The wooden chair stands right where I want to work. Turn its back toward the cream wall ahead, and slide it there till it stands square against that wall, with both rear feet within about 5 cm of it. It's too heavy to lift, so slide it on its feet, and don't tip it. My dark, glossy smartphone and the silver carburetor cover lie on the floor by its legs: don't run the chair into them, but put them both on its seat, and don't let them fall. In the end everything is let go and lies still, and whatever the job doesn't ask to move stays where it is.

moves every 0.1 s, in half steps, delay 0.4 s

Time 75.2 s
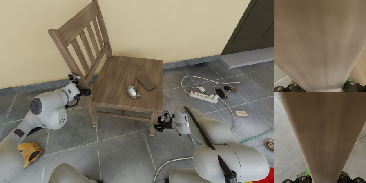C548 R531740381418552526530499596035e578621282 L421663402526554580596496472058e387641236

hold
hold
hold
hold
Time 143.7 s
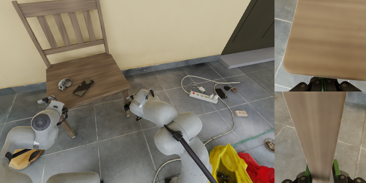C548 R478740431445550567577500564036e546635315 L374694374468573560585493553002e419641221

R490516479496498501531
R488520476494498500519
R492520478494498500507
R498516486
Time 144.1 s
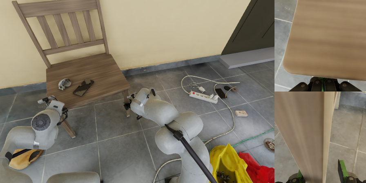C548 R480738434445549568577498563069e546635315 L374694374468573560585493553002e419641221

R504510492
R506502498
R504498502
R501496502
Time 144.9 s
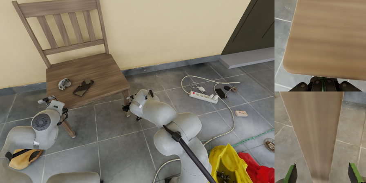C548 R478741431445551566577500564087e545635314 L374694374468573560585493553002e419641221

R538462452501496502500 L483496511500500503498
R551446436501494502500 L476494515
R543448445501494502500 L478496514
R546442437501494504500 L470496520498500504498
R551442433501494504500 L463494524497500505498
R540458448 L463494524497500505498
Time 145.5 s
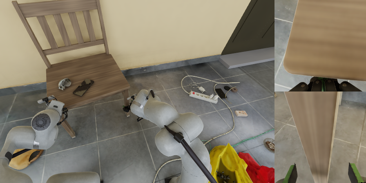C548 R481739428444551566576500565087e548633312 L373694374468573560584493553002e419641221

R543456445501494502500 L458494525497500505498
R544454444501494502500 L454492526498500507498
R543456448 L447492527496500508498
R542456451501496502500 L441492529496500508498
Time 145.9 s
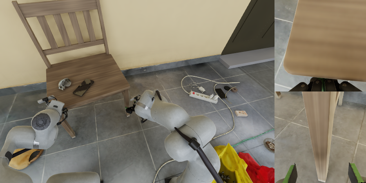C548 R487733420442551564574500567087e557628305 L373694374468573560584493553002e419641221

R534464466 L433492533495500510498
R526474478 L429492534495500510498
R517482489 L425492535495500512498e480458559
R512490495 L422492535495502512498
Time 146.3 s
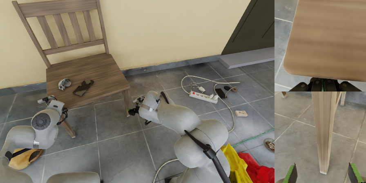C548 R491728413440550562572500569087e564624300 L373694374468574560584493553002e419641222

R512492498 L422492535496502514498
R510492499 L422492535496502514498
R510490499 L422494535496502514498
R506490498 L419494535496502514498
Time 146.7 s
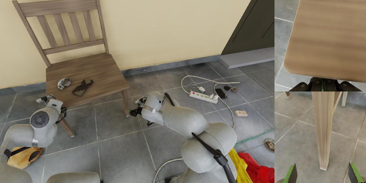C548 R493726411439550562571501570087e568623297 L370694375467574559584494554002e418639224

R503492497 L418494536498502513498
R500496497 L418494536498502513498
R500500497 L416494537498502513498
R500500500 L500500500500500500498
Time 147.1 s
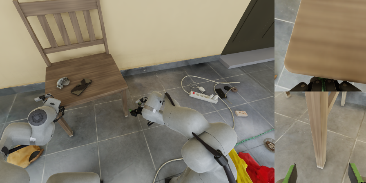C548 R495726411440550562572500570087e568623297 L366694377467575558584495554002e416637226

hold
hold
hold
hold
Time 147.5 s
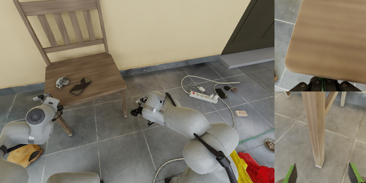C548 R495725411440550562572500570087e569623296 L364694377467575558584495554002e415636228

hold
hold
L494498502
L491494508501500504498
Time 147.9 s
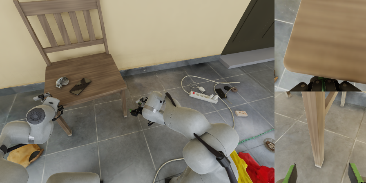C548 R495725411439550562572500570087e569623296 L365694378467575558584495554002e415636228

L486490512
L481488518501500507498
L474484525502500509498
L468480530502502512498
L460480534503502513498
L455480536502502514498
L446480538502502514498
L438480542502502514498
L428480545502502514498
L421480549502502514498
L415480551502502514498
L413480553502500514498
L413480553500502513498
L413482553500502513498
L415482551500502513498
L419482550500502513498
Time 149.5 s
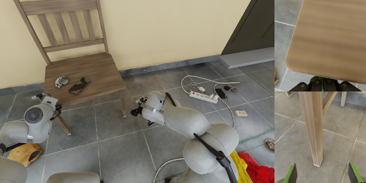C548 R495724411439550562572500570087e569623296 L360694379467574558584495554002e414634231

L427482547500502513498
L430482544500502513498
L434484543500502513498
L434484543500502513498
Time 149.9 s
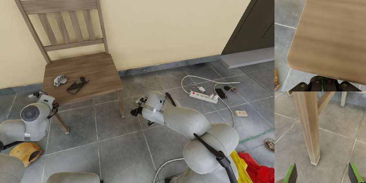C548 R495724411439550562572500570087e569623296 L355694382466574558584495554002e412632235

L434484543500502513498
L434484543500502513498
L437484540499502511498
L443484538501502510498
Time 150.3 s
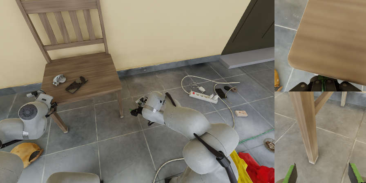C548 R495724411440550562572500570087e569623296 L352694383466574558584496554002e411631237

L446484535501502510498
L450484534501502510498
L452484533501502510498
L452484533501502510498
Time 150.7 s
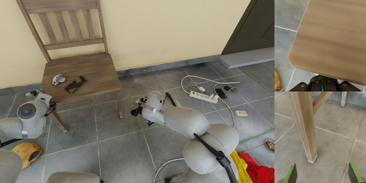C548 R495724411440550562572500570087e569623296 L350693384466574558584496554002e410631239

L452484533501502510498
L452484533501502510498
L452484533501502510498
L452484533501502510498
L452484533501502510498
L452484533501502510498
L452484533501502510498
L452484533501502510498
L500500500500500500498
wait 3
L494498505
L489494512500500503498
L481492518
L475488524500500506498
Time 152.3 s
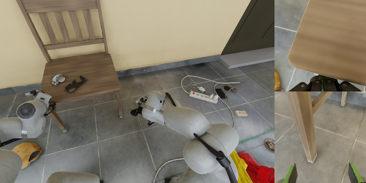C548 R495724411440550562572500570087e569623296 L350693385466574558584496554002e410630239

L469486532499500508498
L463484537499500508498
L460482539499498508498
L454482542498498510498
L448482544499498511498
L449482546499498511498
L448482547499498511498
L445482547501500510498
L448482547501500510498
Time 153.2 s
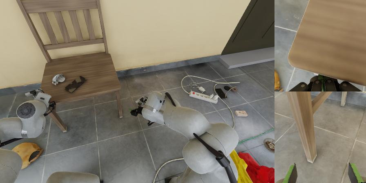C548 R495725411440550562572500570087e569623296 L349693385466574558584496555002e410630240

L448484547501500510498
L451484544501502510498
L454484542502502509498
L457484542502502509498
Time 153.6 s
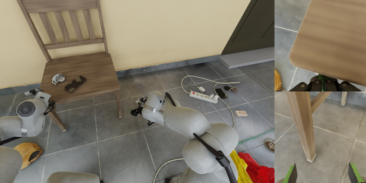C548 R495725411440550562572500570087e569623296 L347693386465574557583497555002e410629242

L458484541502502509498
L460484539502502509498
L460484539502502509498
L460484539502502509498
